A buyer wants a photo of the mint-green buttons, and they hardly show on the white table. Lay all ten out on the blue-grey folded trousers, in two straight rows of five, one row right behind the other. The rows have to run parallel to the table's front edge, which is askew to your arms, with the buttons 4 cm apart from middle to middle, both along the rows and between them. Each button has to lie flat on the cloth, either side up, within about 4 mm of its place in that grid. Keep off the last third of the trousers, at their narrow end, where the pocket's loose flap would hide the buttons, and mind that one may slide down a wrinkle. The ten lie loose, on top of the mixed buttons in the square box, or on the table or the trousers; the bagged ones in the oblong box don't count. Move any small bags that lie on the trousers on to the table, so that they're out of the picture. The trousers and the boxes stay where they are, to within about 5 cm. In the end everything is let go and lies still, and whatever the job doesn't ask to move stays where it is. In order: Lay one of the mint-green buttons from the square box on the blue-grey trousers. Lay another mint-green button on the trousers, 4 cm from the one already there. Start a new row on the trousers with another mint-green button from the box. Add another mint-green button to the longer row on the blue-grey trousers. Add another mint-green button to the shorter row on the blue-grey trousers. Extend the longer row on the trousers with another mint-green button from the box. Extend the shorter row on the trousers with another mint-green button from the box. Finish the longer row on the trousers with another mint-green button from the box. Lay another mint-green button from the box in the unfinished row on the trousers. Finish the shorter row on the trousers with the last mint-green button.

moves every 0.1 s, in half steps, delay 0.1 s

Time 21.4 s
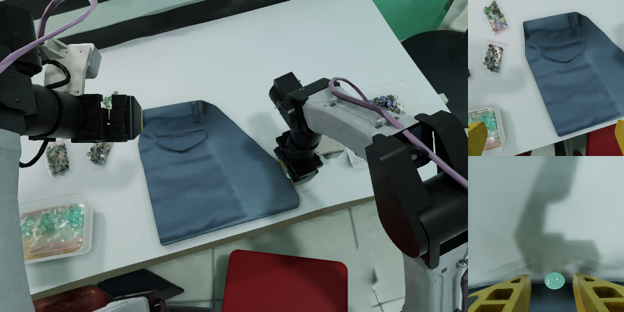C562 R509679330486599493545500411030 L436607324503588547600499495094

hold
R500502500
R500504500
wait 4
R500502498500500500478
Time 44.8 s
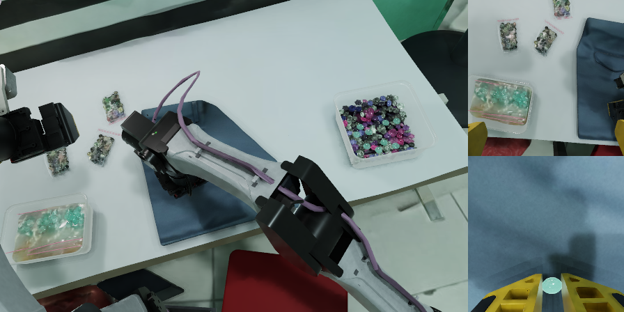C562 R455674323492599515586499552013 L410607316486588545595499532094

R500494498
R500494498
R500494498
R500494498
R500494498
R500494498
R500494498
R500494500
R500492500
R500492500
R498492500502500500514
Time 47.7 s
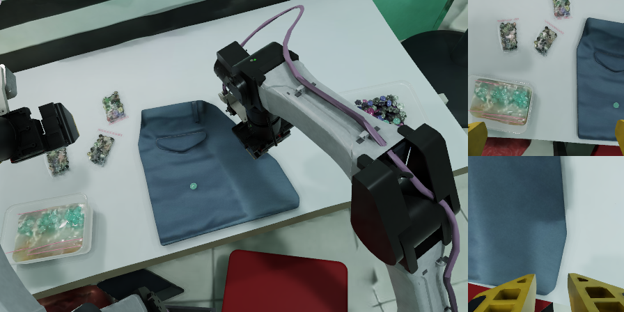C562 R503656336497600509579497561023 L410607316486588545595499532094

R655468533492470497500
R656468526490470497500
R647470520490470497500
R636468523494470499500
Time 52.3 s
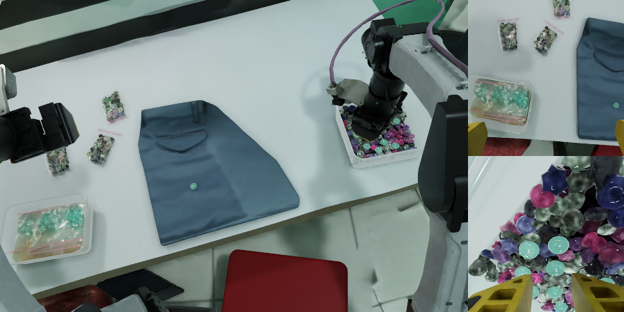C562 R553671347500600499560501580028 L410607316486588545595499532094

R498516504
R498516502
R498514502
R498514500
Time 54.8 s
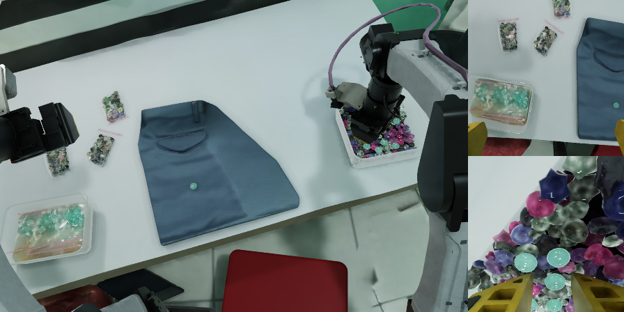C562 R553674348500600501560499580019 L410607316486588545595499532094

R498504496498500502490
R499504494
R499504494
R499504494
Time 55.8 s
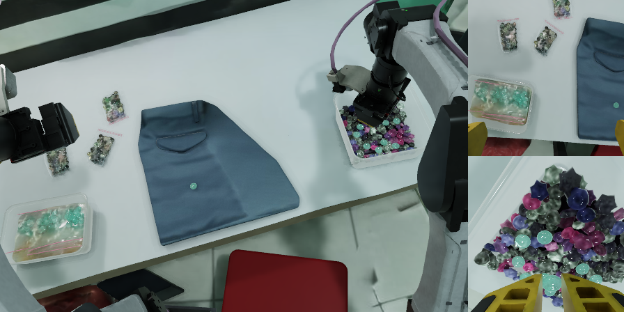C562 R553661352500600504560497580013 L410607316486588545595499532094

R361466432492504503500
R335474431495504506500
R340478440503510506500
R349478451507516507500
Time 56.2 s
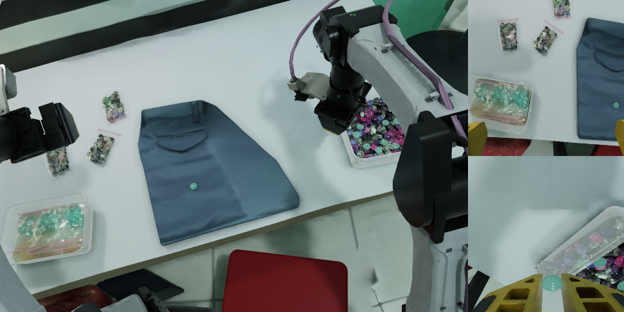C562 R527659342500600498555501583013 L410607316486588545595499532094

R352482459509518507500
R353484465511520507500
R354488470511518509500
R358494476509518509500
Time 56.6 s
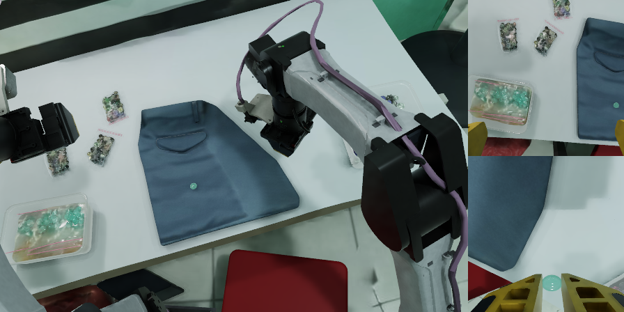C562 R503659332500600500557500582013 L410607316486588545595499532094

R369498483507518509500
R379500484507518507500
R393498484505516507500
R403494483503514506500
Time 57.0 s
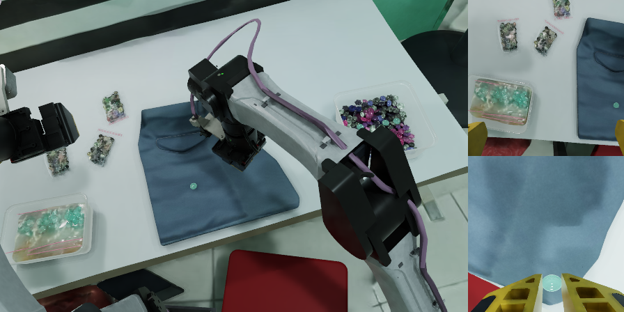C562 R482662328497600504560499580013 L410607316486588545595499532094

R417496485504512504500
R429498484502512502500
R447508486502510502500
R461514492502510500500
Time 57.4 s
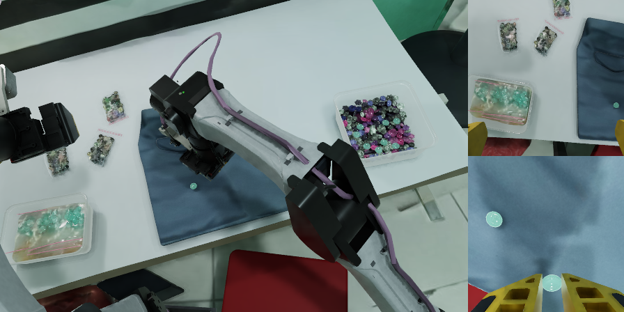C562 R470664326495600505561499579013 L410607316486588545595499532094

R482518498502508500500
R489518507504508502500
R493506511506506505500
R495500511504506504500
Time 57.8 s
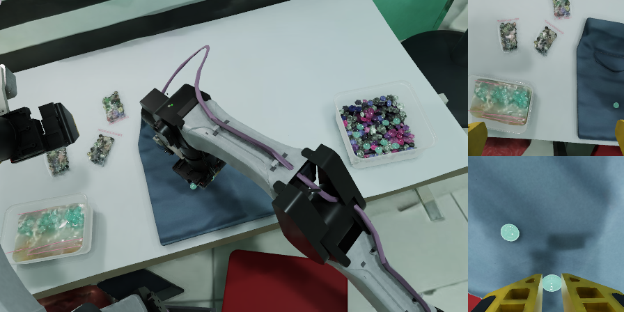C562 R467669323497600503563499578013 L410607316486588545595499532094

R495488511506504505500
R495486511506504505500
R495486509506504505500
R497486510504504502500
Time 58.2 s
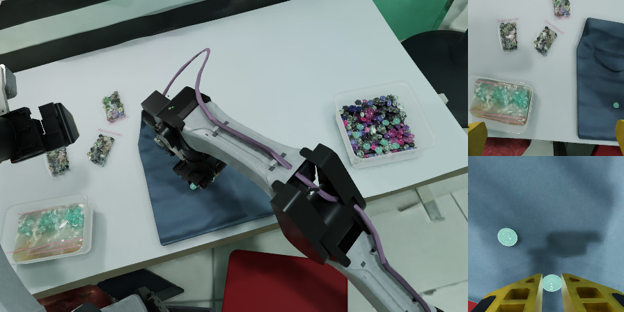C562 R466670324497600504563499577013 L410607316486588545595499532094

R497486510
R497486508
R497486508
R497486508
R499486508
R499486508
R497486508
R499486508
R499486508
R497486508
R497486508
R499486508
R497486508
R499486508
R497486508
R497486508
R497486508
R499486508
R499486508
R499488508
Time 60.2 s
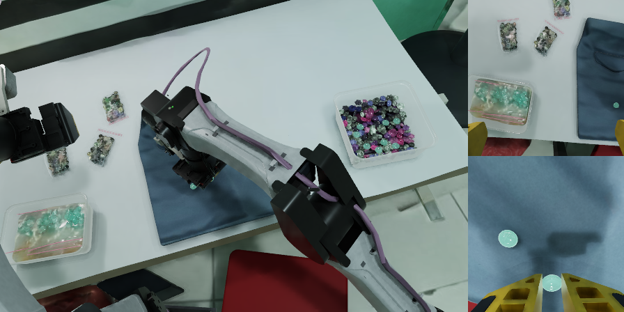C562 R466669324496600504564499577013 L410607316486588545595499532094

R499488508
R497496508
R497504506
R497512506
R495516506
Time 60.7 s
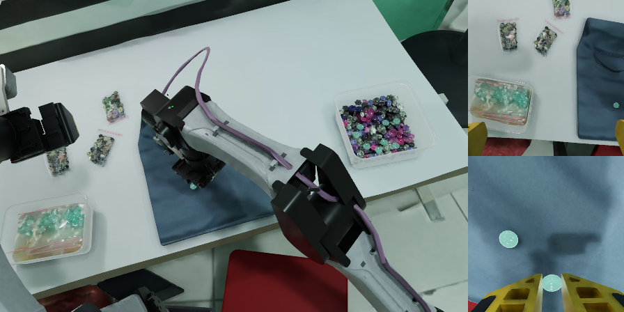C562 R466669324496600504564499577013 L410607316486588545595499532094

R498522504
R496522504
R496520504
R496512504
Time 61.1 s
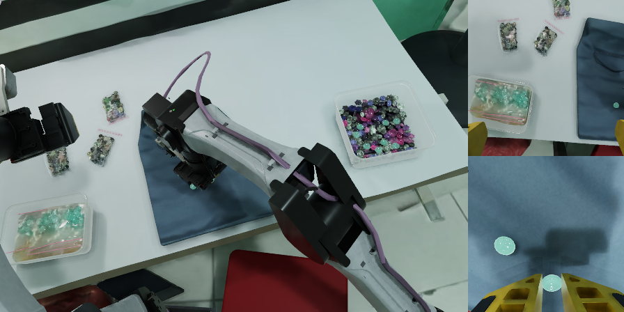C562 R466672324496600504564499577013 L410607316486588545595499532094

R496506504
R498504502
R498502502
R498502502
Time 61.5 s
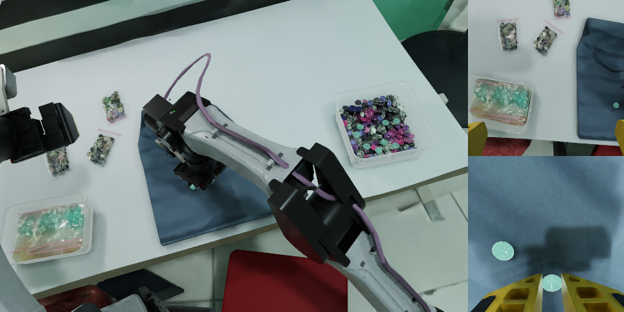C562 R466673324496600504564499577013 L410607316486588545595499532094

hold
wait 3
R498502502502500500514
R498500502502500500510
R500500500502500500505
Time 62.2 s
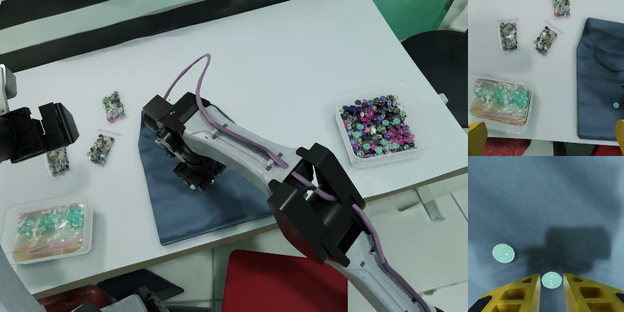C562 R465673324496600505564499577020 L410607316486588545595499532094

hold
hold
R500494502
R498492504
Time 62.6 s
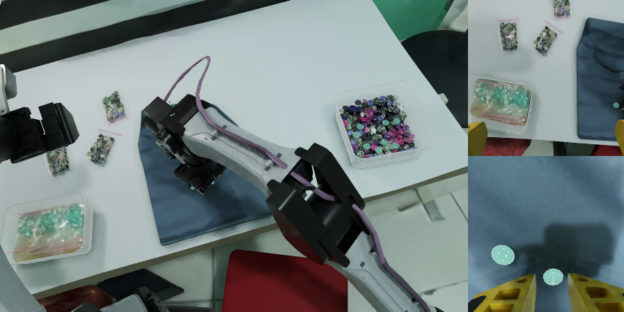C562 R465674324496600504564499577023 L410607316486588545595499532094

R500458502
R500424502
R531408510502508502500
R567414514498514500500
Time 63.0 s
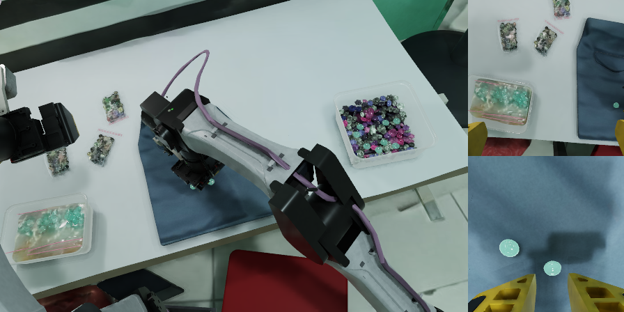C562 R464669325494600506564499576023 L410607316486588545595499532094

R627440514492524495500
R664440528494530495500
R679434538500534500500
R670432545504532504500
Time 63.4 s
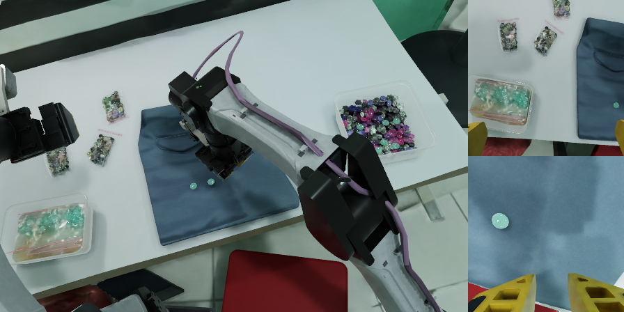C562 R487662328500600501576499565023 L410607316486588545595499532094

R660438542506528505500
R657446540506524505500
R659452536504522502500
R659452534504520502500
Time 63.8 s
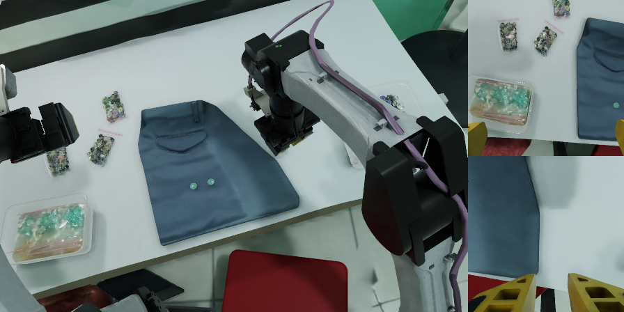C562 R514657336500600501587499549023 L410607316486588545595499532094

R654454529502520500500
R648458523500518500500
R635466515500514500500
R625466518502512500500
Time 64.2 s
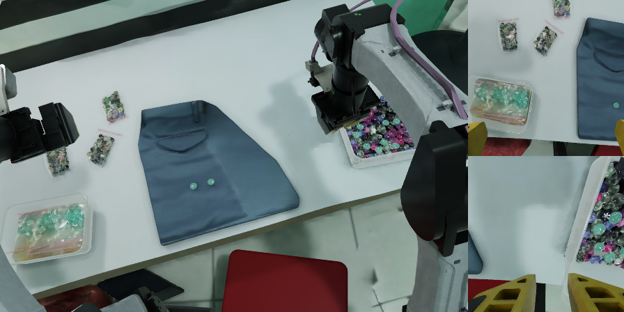C562 R539654342500600500594500534023 L410607316486588545595499532094

R593490512502510500500
R566516505502510498500
R529546495500506498500
R505564489500504500500
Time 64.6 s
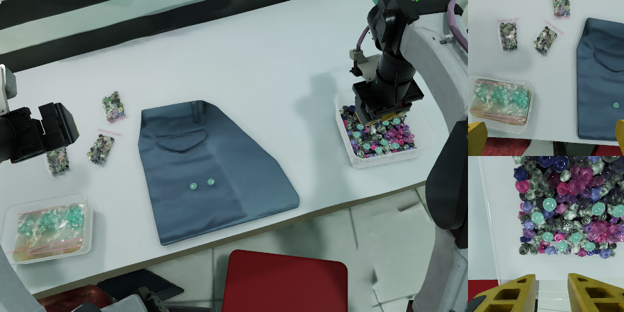C562 R552656343500600500597500526023 L410607316486588545595499532094

R497554494
R494542503510502501500
R493524511512500499500
R493514511512500499500
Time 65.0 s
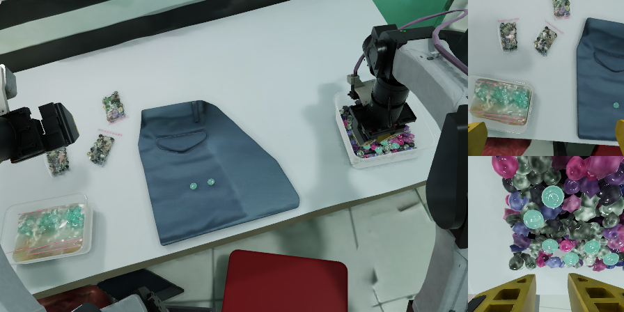C562 R551669339501600495597501525023 L410607316486588545595499532094

R495500511512500501500
R497492508510500501500
R501482508508500501500
R501478506508500501500
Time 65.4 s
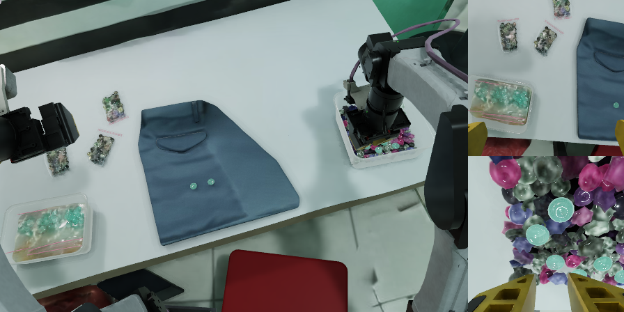C562 R551672340501600497597500525023 L410607316486588545595499532094

R502478504506500501500
R502478504
R502478502
R502478502
R502478502
R502478502
R502478502
R502478502
R502480502
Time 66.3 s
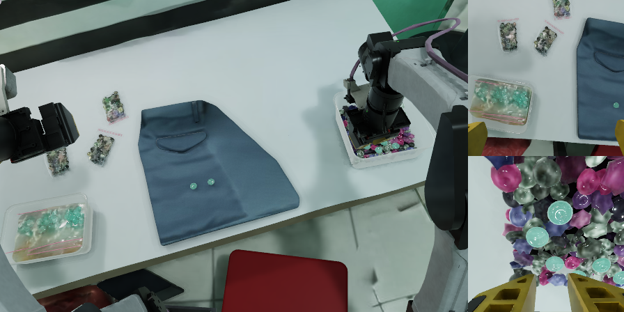C562 R551671341500600499597500525023 L410607316486588545595499532094

R502488502
R502496502
hold
hold
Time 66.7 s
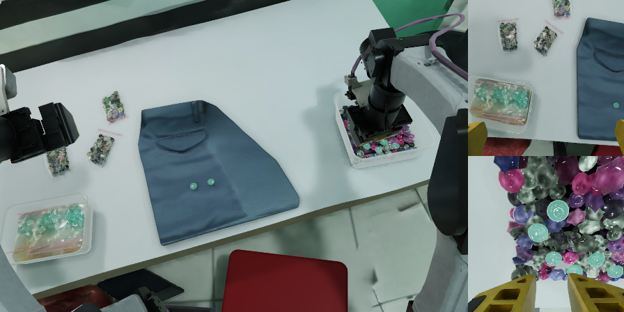C562 R551669341500600501597499525023 L410607316486588545595499532094

R502512500
R502520500
R502526500
R502528498
R504530498
R504532498
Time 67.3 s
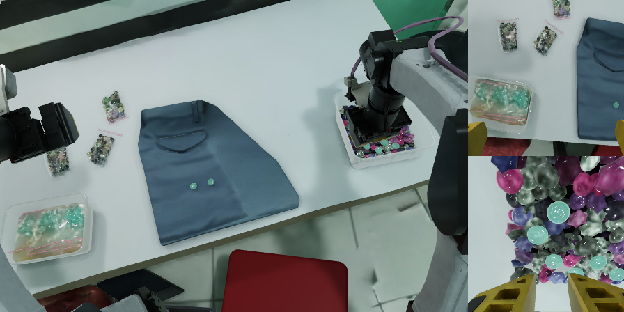C562 R551670341500600502597499525023 L410607316486588545595499532094

R502534496
R502532496
R502532498
R504530498
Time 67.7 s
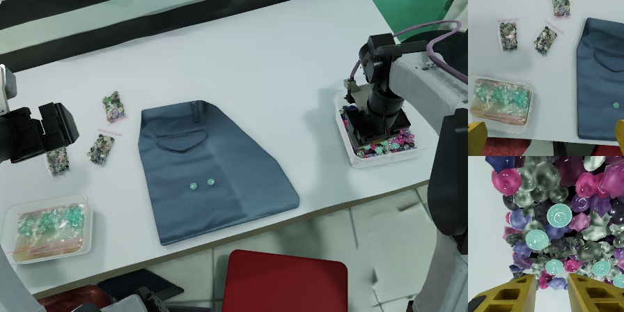C562 R551672341500600502597499525023 L410607316486588545595499532094

R504530496
R503530494
R503528494
R503526494
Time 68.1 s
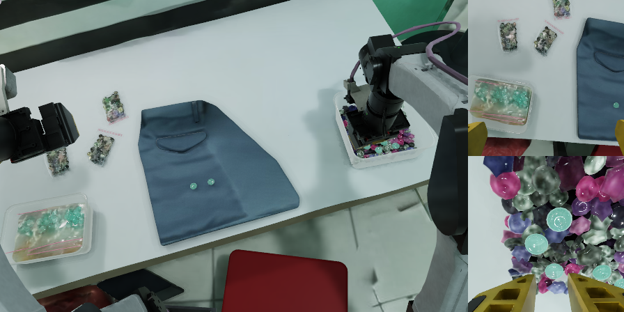C562 R551673341500600503597499525023 L410607316486588545595499532094

R503526494
R503526494
R503526494
R503526494
R503526494
R503524494
R503520494
R502512496
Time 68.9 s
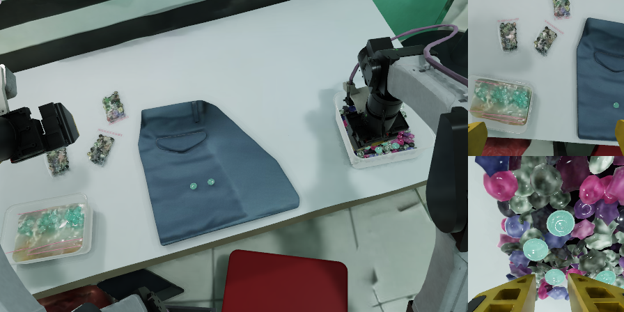C562 R551675341500600501597499525023 L410607316486588545595499532094

R502504498
R502504498
R502504498
R502504498
R502504498
R502504498
R502504498
R502504498
R502504498
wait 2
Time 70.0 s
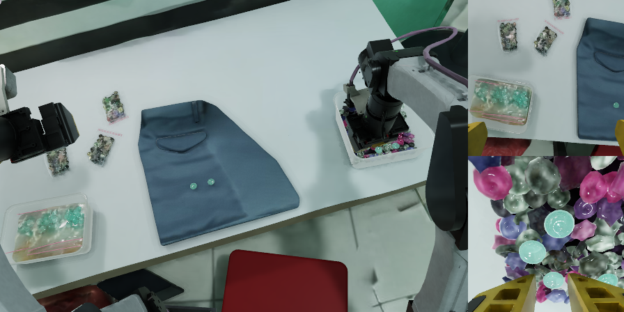C562 R551676341500600501597499525023 L410607316486588545595499532094

hold
hold
R500502498500500500486
R500502500500500500486
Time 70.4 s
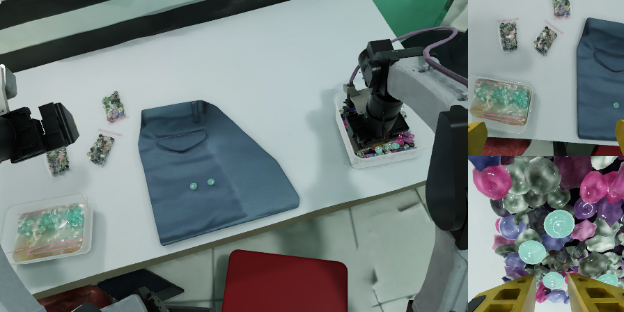C562 R551676341501600501597499525016 L410607316486588545595499532094

R498502498500500500493
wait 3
R498466498500500500505
R498432498
R505394511
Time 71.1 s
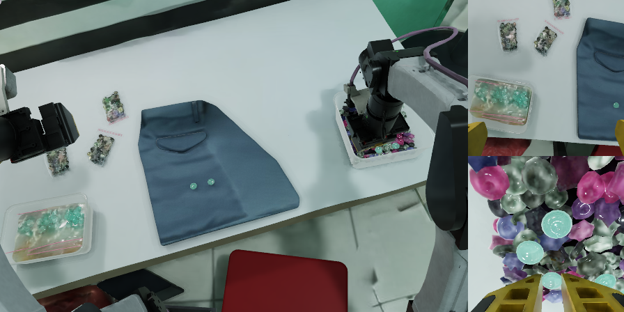C562 R551675340501600500597499525013 L410607316486588545595499532094

R511362523
R473372509504494500500
R430404476498488500500
R382452439490484499500
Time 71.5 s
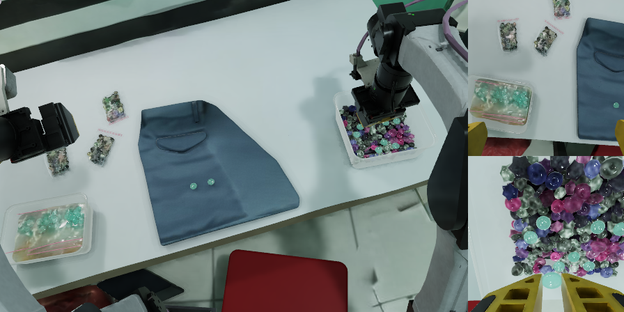C562 R550659345501600504596498527013 L410607316486588545595499532094

R347464431494484499500
R340470434502490502500
R348474437506494503500
R353480443508498503500
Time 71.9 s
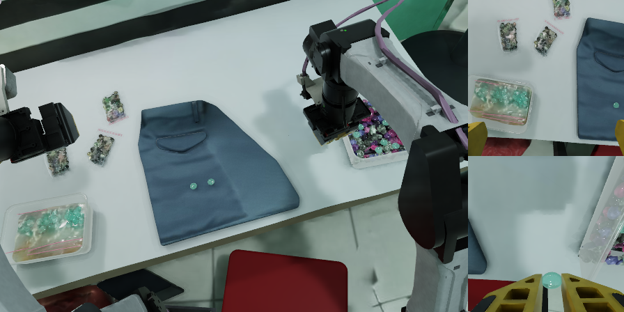C562 R524659334502600498591499541013 L410607316486588545595499532094

R351484451509498505500
R350488455509500505500
R352492459509500505500
R355496468508500505500
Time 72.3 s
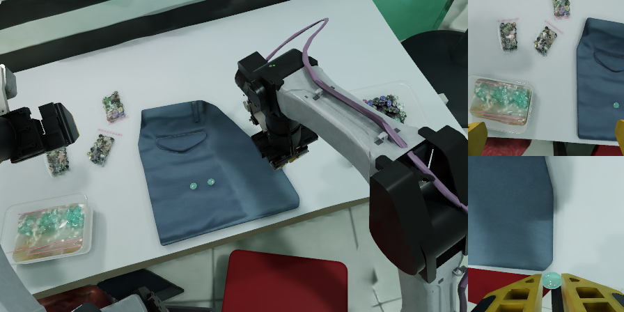C562 R500660324502600500588498548013 L410607316486588545595499532094

R361498468508500505500
R373496470506502505500
R385494469504502504500
R396492472504502504500
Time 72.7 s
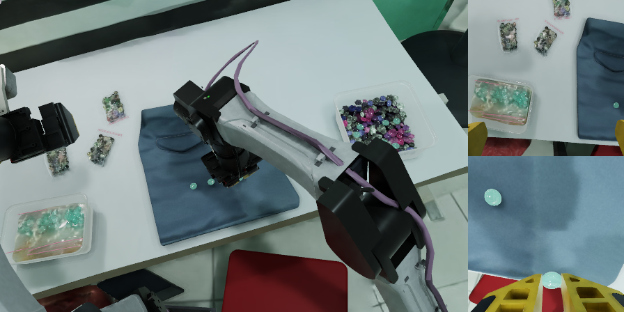C562 R478662319500600503585499553013 L410607316486588545595499532094

R409492470502502502500
R421496471502500500500
R429496472
R448504476500502500500
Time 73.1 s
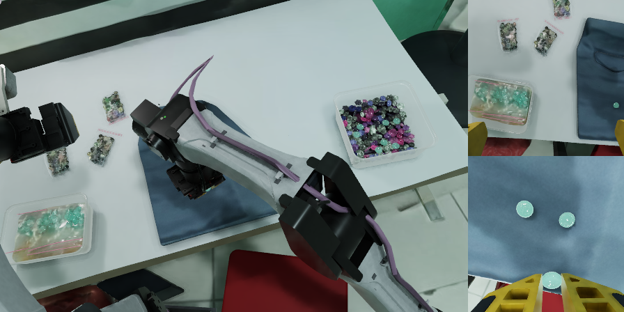C562 R465664315498600504583499556013 L410607316486588545595499532094

R464512482500502498500
R483516488
R488516497502502500500
R492504499
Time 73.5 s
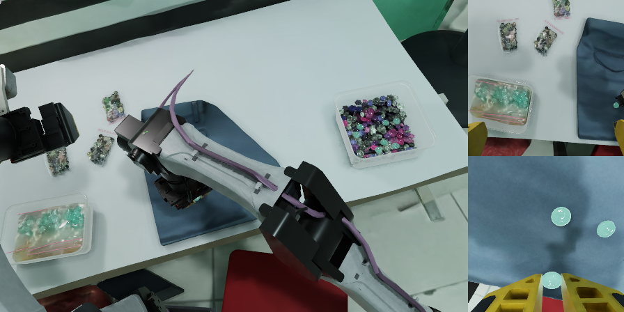C562 R460669312500600502582499557013 L410607316486588545595499532094

R492498499
R492490501
R492488501
R492488499
